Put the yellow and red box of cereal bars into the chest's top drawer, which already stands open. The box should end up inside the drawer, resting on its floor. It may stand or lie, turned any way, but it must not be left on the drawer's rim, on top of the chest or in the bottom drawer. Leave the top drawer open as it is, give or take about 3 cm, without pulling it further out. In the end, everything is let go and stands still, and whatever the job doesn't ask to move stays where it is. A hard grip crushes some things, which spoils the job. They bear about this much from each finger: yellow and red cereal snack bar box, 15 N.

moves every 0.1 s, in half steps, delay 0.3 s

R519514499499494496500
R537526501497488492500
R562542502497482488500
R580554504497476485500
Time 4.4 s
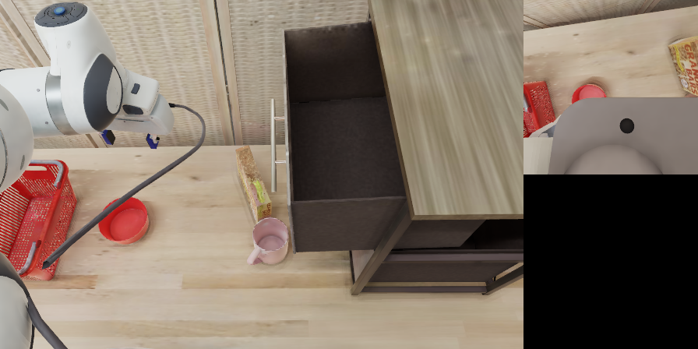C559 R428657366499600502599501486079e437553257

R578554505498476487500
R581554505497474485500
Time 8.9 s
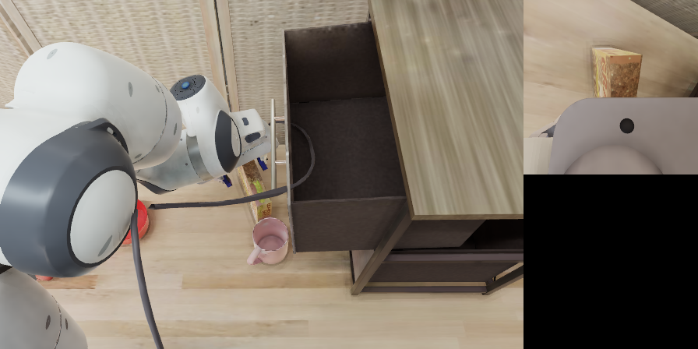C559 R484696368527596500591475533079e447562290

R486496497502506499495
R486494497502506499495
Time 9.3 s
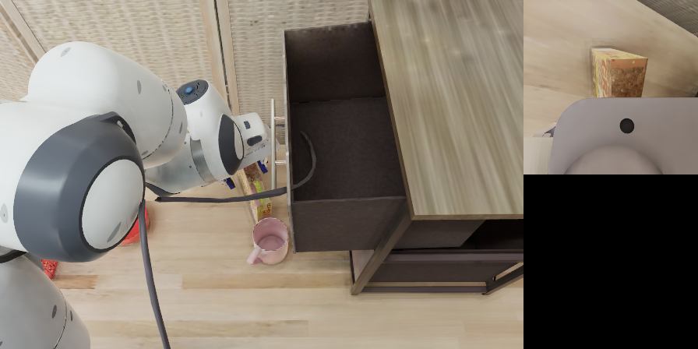C559 R484698368527596500591475533072e447563292

R473490492502506499495
R471488489502506499495
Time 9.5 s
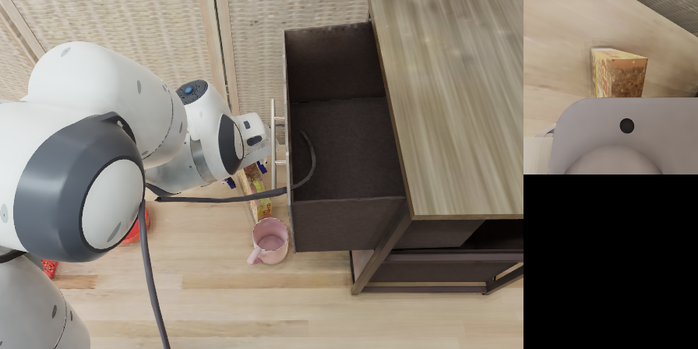C559 R484698368527596500591475533069e447563292

R469486487501506502495
R473486485501506502495
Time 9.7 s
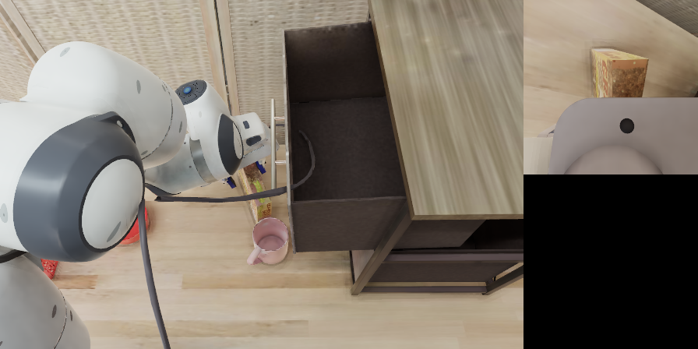C559 R483698369527596500591474533065e447563292

R474486484501506502495
R477486484501506502495
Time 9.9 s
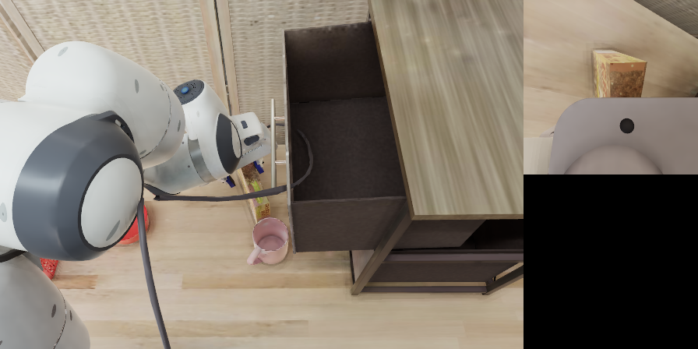C559 R483698369528596500591474533061e447563292

R477486484501506502495
R477486484501506502495
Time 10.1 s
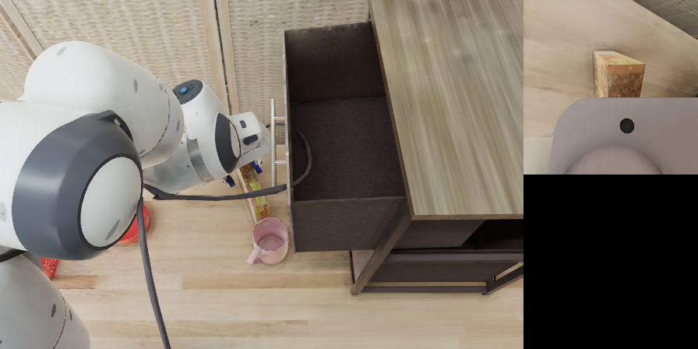C559 R482698369528596500591474533058e447563292

R477486484501506502495
R480486485500506500495
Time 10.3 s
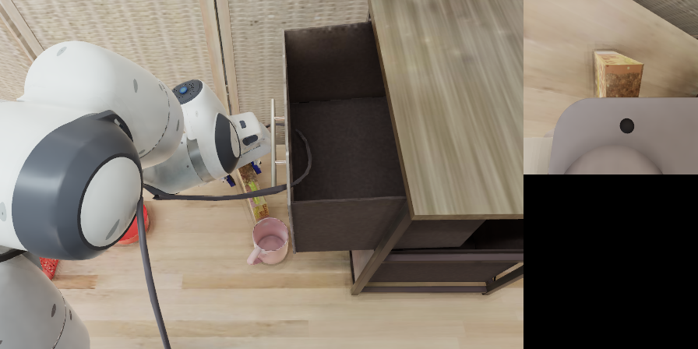C559 R482698369528596500591474533054e447563292

R487488487500504500495
R493490490500504500495
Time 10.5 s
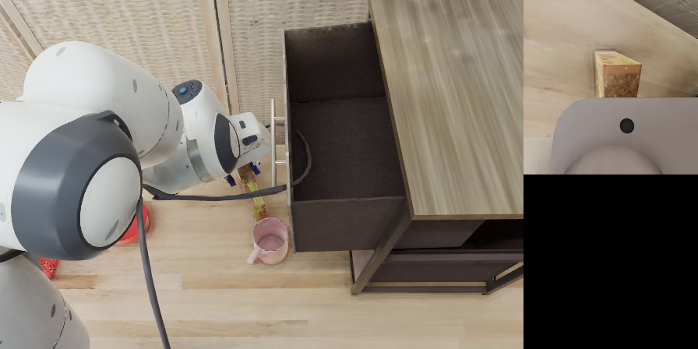C559 R481697369527596500591474532051e446562291

R499496496500502500495
R504500499499500498495
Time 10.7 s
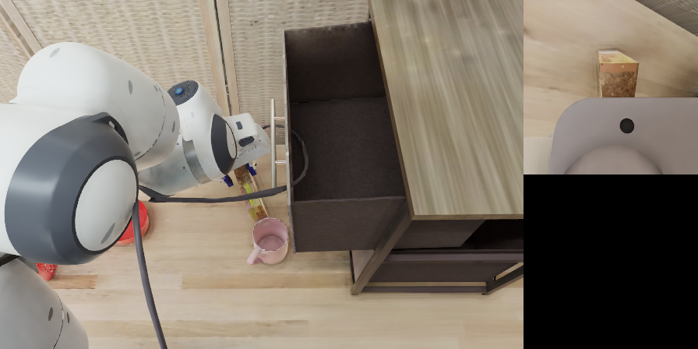C559 R479697367527596500591474531047e446562290

R504504502499500498495
R505504504499500498495
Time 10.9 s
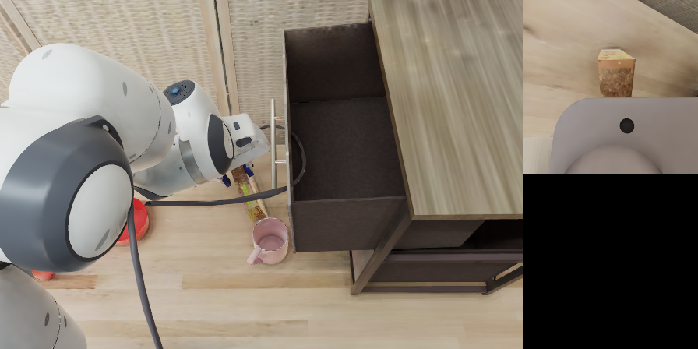C559 R479695367527596500592474530044e446561289

R505504504500500500495
R503504505500500500495
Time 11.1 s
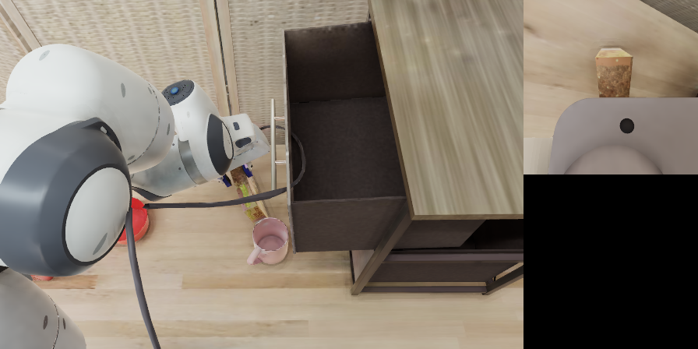C559 R479695366527596500592474530040e445561288

R503504505500500500495
R503504505500500500495
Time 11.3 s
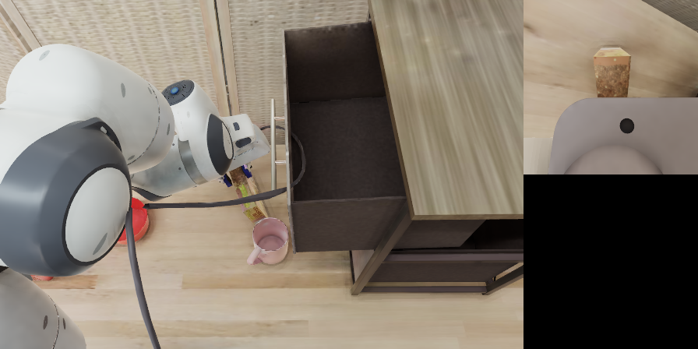C559 R479695366527596500592474530037e445561288

R503504505500500500495
R503504505500500500495
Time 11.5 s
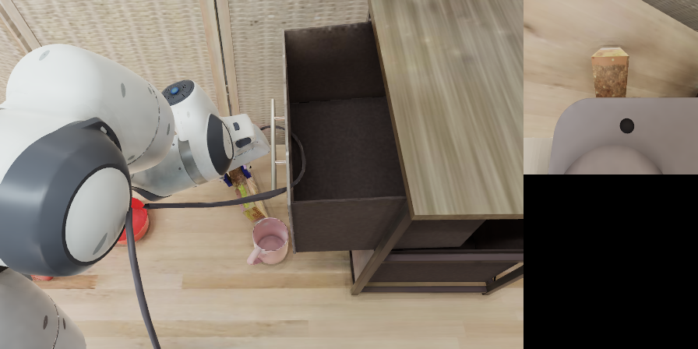C559 R479695366527596500592474530033e445561288

R503504505500500500495
R503504505500500500495
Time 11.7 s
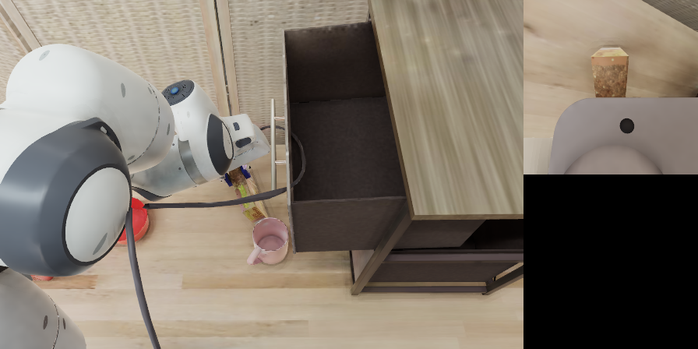C559 R479695366527596500592474530030e445561288

R503504505500500500495
R505504504
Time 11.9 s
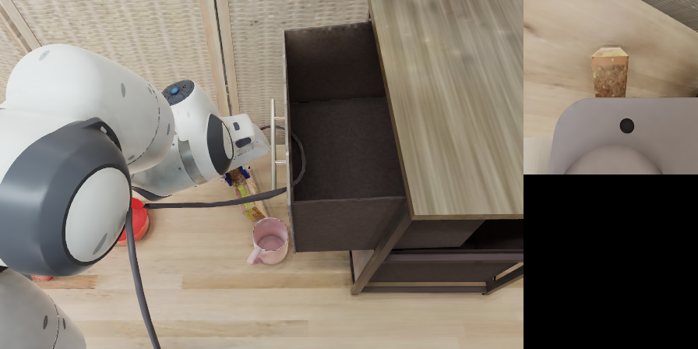C559 R479695366527596500592474530027e445561288

R504504502
R503504501
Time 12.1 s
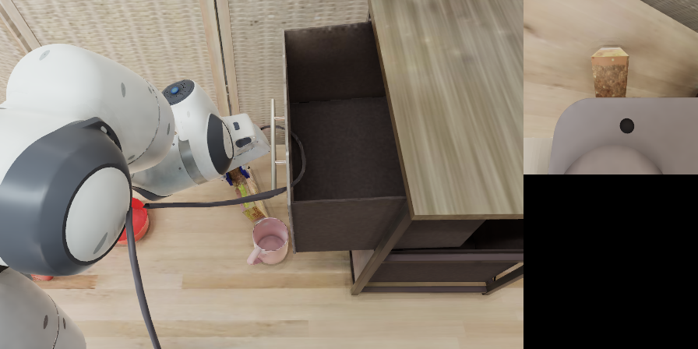C559 R479695367527596500592474530026e446561288

R503504501500500500508
R502504499
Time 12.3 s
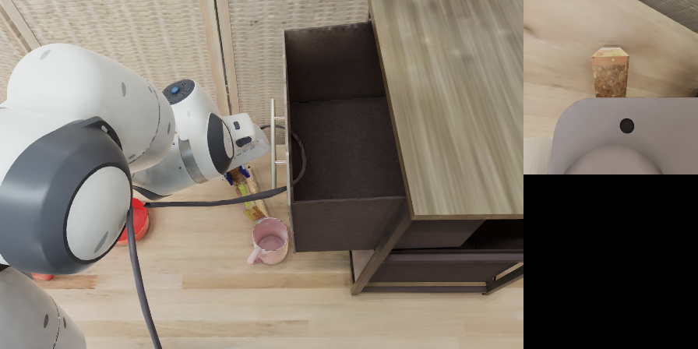C559 R479695367527596500592474530026e446561289

R502504499
R502504499
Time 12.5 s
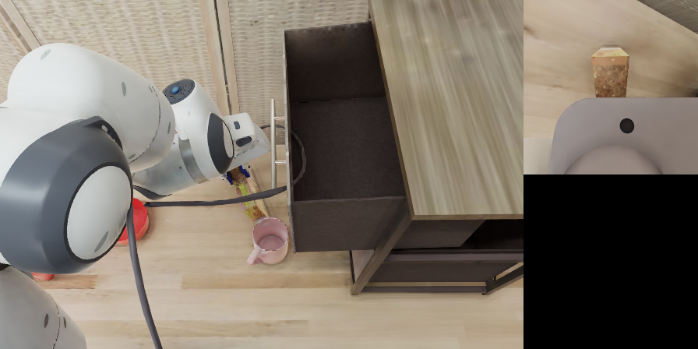C559 R479695367527596500592474530026e446561289

R502504499
R502504499
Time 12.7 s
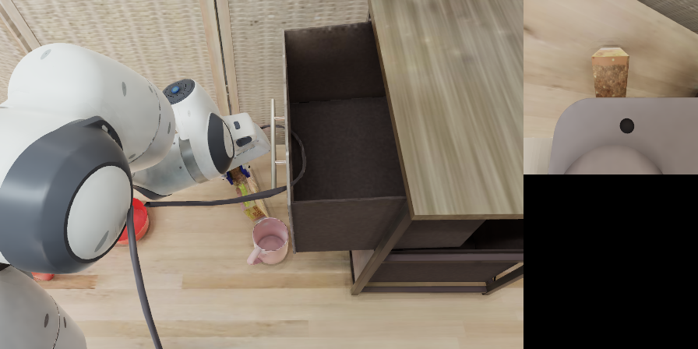C559 R479696367527596500592474530026e446561289

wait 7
R490490500
R480478499
R462448497
R446418495
R433376490
R427340484
R440358483
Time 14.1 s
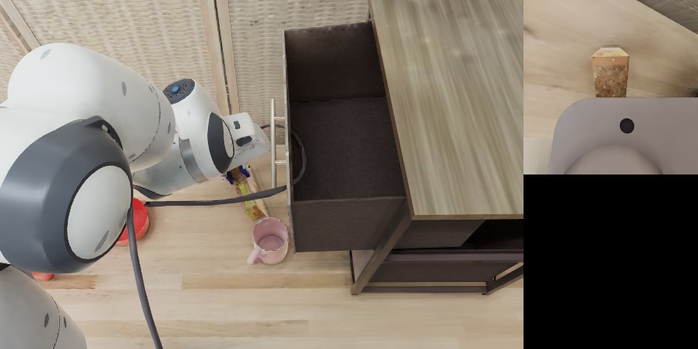C559 R478695367528596500591474531026e445560288

R446348474
R452348465
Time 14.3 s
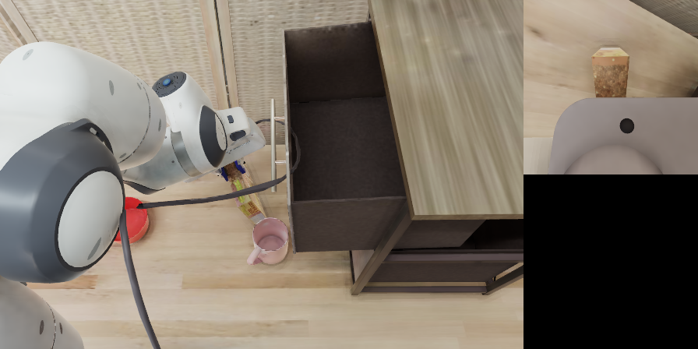C559 R475688368528596499591473531026e444558283

R458338459500500510500
R463370463500500510500
